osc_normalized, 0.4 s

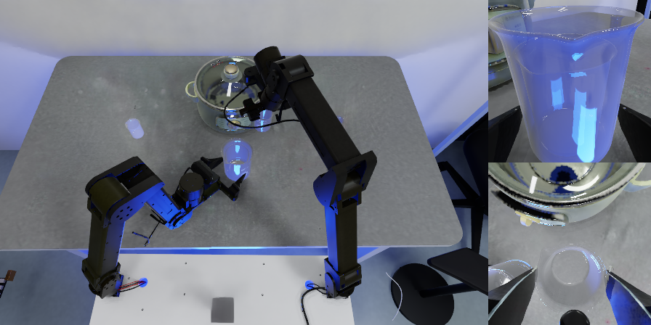R 444 -108 197, 33 14 -93, 41 -91 1, 59. L 339 -17 47, 71 -67 -22, -68 -73 -1, 85. Camera -90 -47 859, 48 -1 -87, 1 -100 1

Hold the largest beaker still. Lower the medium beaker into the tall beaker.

[-0.198, 0.196, 0.106, 0.001, 0.001, 0.142, -0.10, 0.000, 0.000, 0.000, 0.000, 0.000, 0.000, -0.74]
